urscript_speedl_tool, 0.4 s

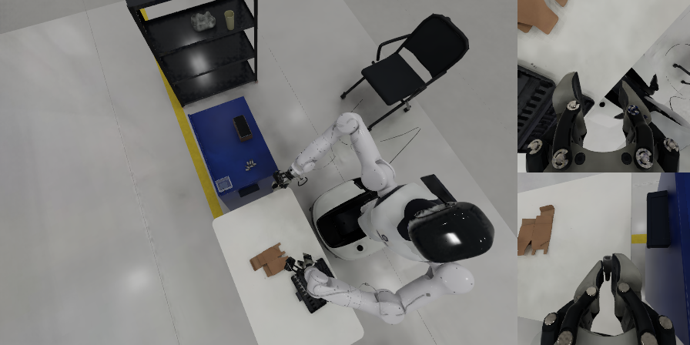R 99 1321 321, -69 52 -51, -46 23 86, 10. L 260 1370 -76, -6 90 44, 28 -41 87, 42. Camera 1531, 0 95 30, 100 0 0

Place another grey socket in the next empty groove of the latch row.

speedl(in_tool([-0.043, -0.103, 0.005, 0.21, 0.54, 0.23]), a=5) # right
rq_move(255) # right
speedl(in_tool([0.054, 0.135, 0.016, -0.39, 0.19, -0.54]), a=5) # left
rq_move(159) # left
